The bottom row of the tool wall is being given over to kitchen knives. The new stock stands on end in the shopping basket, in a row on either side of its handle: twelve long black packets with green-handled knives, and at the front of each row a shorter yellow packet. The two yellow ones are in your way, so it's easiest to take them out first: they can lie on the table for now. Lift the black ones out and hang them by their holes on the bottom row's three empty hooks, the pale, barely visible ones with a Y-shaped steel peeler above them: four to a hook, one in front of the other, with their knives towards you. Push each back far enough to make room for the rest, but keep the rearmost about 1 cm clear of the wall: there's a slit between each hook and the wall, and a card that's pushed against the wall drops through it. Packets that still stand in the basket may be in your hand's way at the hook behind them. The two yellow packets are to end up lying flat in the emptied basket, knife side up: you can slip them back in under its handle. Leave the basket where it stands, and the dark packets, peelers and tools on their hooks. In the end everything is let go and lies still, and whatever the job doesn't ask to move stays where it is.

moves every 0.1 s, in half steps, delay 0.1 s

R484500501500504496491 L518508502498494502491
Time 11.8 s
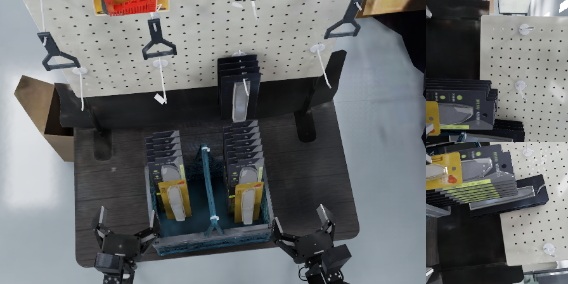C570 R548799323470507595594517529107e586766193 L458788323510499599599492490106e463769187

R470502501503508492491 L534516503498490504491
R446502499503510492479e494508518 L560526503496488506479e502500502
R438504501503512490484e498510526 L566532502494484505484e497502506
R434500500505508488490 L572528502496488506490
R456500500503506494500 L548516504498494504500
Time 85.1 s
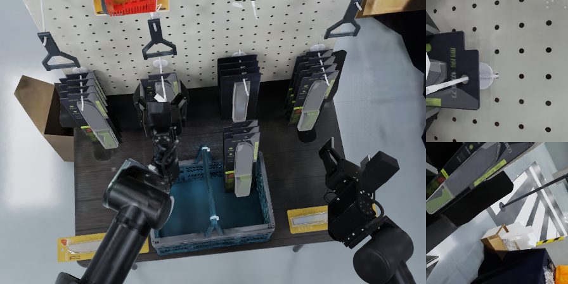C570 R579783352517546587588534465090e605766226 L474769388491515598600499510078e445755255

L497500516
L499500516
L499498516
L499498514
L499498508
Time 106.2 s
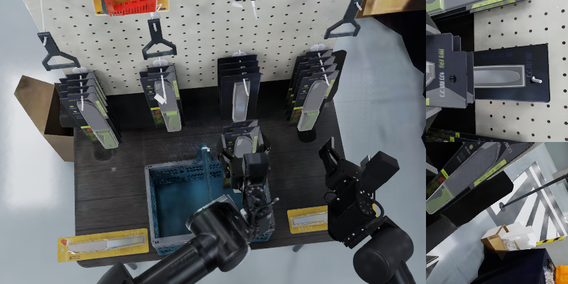C570 R579783352517546587588534465090e605766226 L519781360488525596599501512078e458757257

L500380504
L501364506
L499366506
L500366504
L500364504
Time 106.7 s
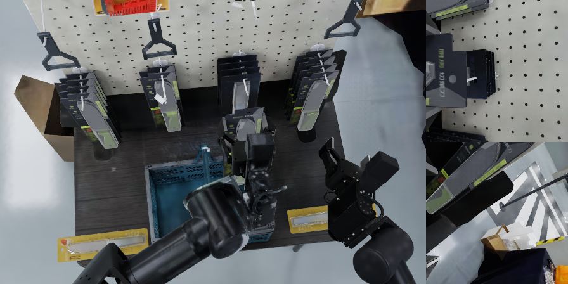C570 R579783352517546587588534465090e605766226 L519749360488525596599501512078e455749265

L500364504
L502362504
L498366504
L498368504
L475388506506500497490
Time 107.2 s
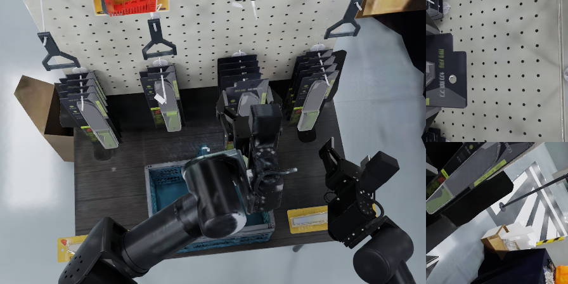C570 R579783352517546587588534465090e605766226 L519722361488525596599501512078e454740272

L457406506508500497490e464456523
L433446508508500499490e439472507
L427466510510500499490
L425484508508500499490
L427490506508500499490
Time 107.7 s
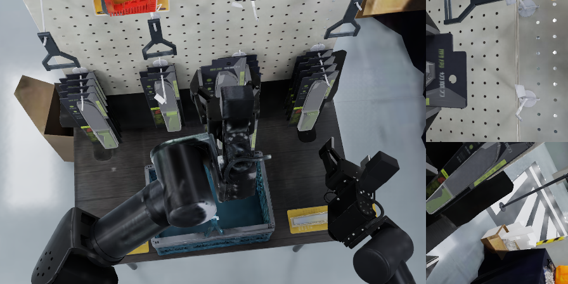C570 R579783352517546587588534465090e605766226 L504709363489519598599499511078e444734274

L425492508508500499490
L423494507510500501490
L443492505508498501490
L445510505506498501490
L443522507508500499490
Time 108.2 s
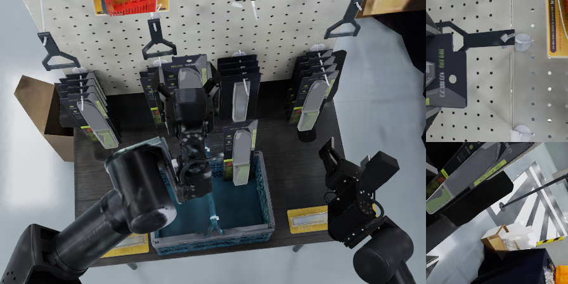C570 R579783352517546587588534465090e605766226 L490709364492513599600498509078e431736267

L437526509506496501490e465524461
L461542505e481530464
L474556504504500498490
L476572504
L484550503
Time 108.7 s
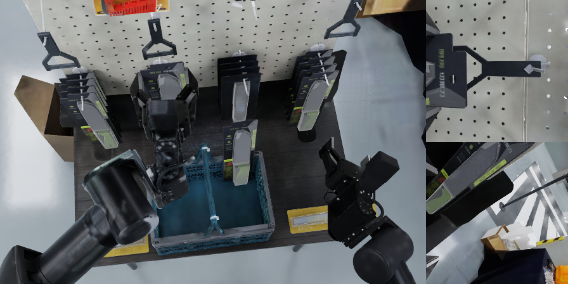C570 R579783352517546587588534465090e605766226 L480721366491510599600497509078e425741259

L490550503502498502490
L492556503
L490582503
L492556501
L494554501
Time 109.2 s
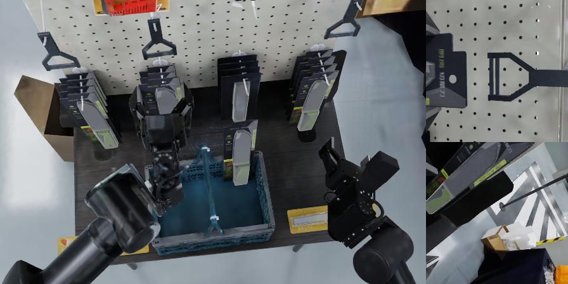C570 R579783352517546587588534465090e605766226 L478736367490509599599497510078e424747252

L496560502
L498576500e516532473
L500554500e516526479
L498544500
L496534502
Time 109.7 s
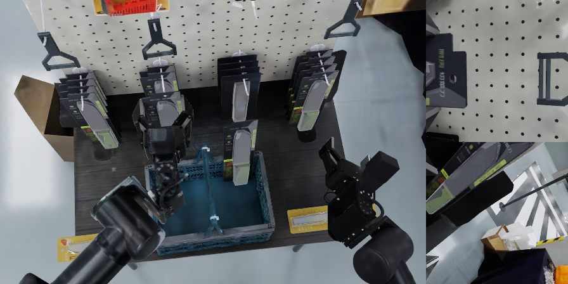C570 R579783352517546587588534465090e605766226 L477750367490509599599497510078e426752248

L500536500
L502528500
L502522500
L500518500
L500514500
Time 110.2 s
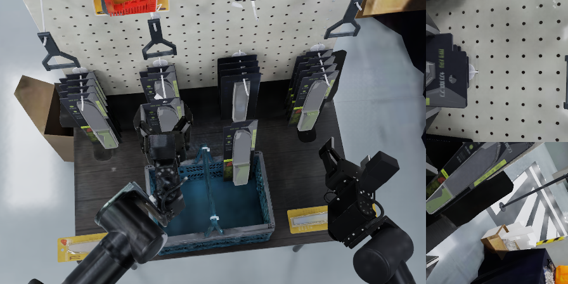C570 R579783352517546587588534465090e605766226 L477757367490509599599497510078e428753247

L500512500
L502510500
L502512500
L502506500
hold
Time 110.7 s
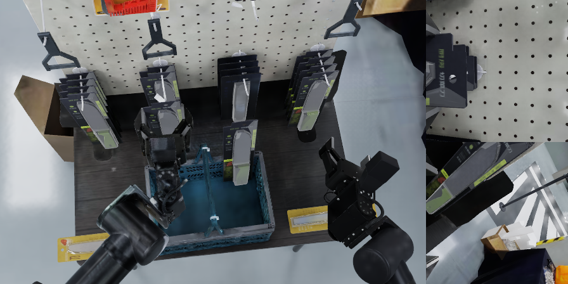C570 R579783352517546587588534465090e605766226 L477760367490510599599497510078e428754246

L502496502
L502496502
hold
hold
hold
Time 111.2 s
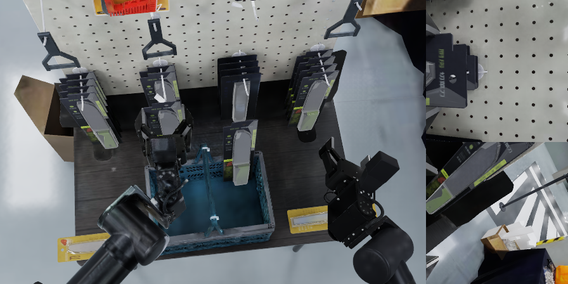C570 R579783352517546587588534465090e605766226 L477760367490509599599498510078e429755246

hold
L500502504
L497506510502500500490
L497508514
L497510516
L496508518
L496508520
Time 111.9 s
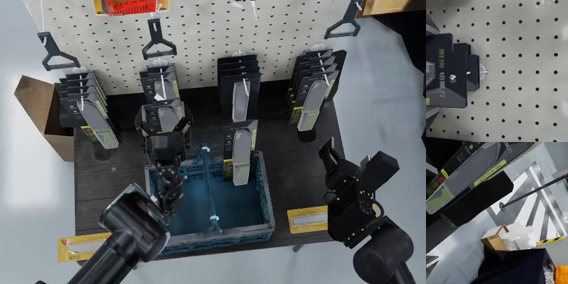C570 R579783352517546587588534465090e605766226 L477762370490508599599498510078e431755247

L496510524
L496510528
L493506532
L493502532
L494498528
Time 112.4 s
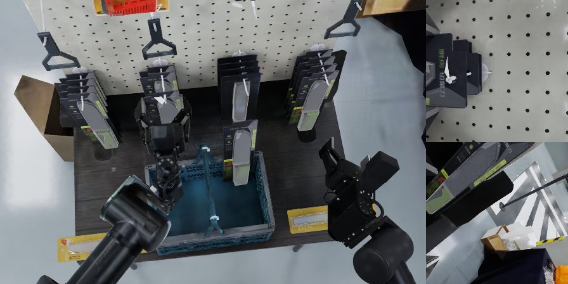C570 R579783352517546587588534465090e605766226 L476765377491508599600498510078e434754251

L494496522
L494496518
L495496516
L495498516
L494498518
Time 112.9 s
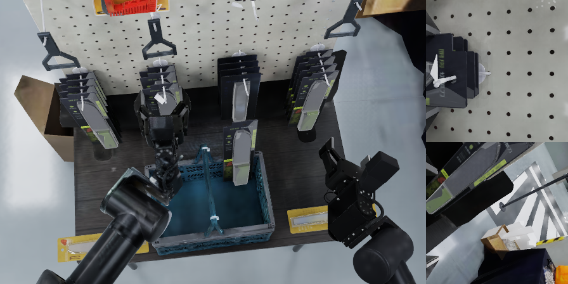C570 R579783352517546587588534465090e605766226 L475765381491508599600498510078e436754253

L495496516
L495496510
L498496504
hold
hold
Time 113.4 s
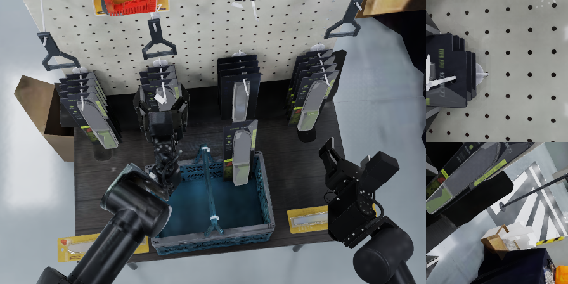C570 R579783352517546587588534465090e605766226 L475765383490508599599498510078e437753255

L498498502
L498498502
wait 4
L500500500500500500514
L500500500500500500514
L500500500500500500512
hold
hold
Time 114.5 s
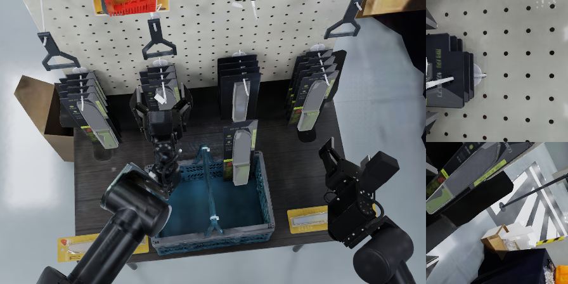C570 R579783352517546587588534465090e605766226 L475764383490508599599498510091e437753254

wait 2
L506502474
L510504451
L527514440494502499500
L541520439492502499500
L549518440492500499500
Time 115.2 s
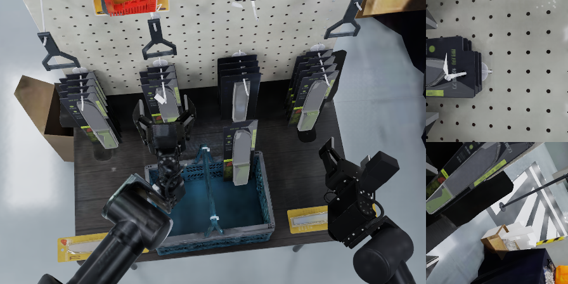C570 R579783352517546587588534465090e605766226 L479765373490509599599498510091e435755250

L551524442490500499500
L555524446490502499500
L557524447490502497500
L537518465492500497500e515516483
L541520471492500497500e525516488
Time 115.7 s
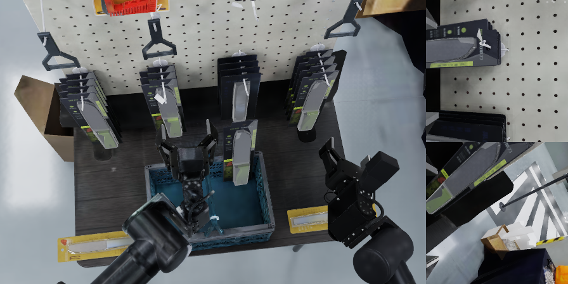C570 R579783352517546587588534465090e605766226 L491770361490516598599499511091e437759246

L549520470494498499500
L561522465494500499500
L566528476494502499500
L567528486494502499500
L565530492
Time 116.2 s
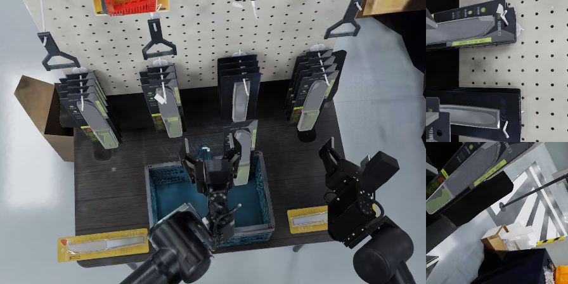C570 R579783352517546587588534465090e605766226 L504775356489521597599499512091e445762245

L541518495
L532514499498500502500
L530514503e520494520
L534514501e518492522
L528514500496500500500
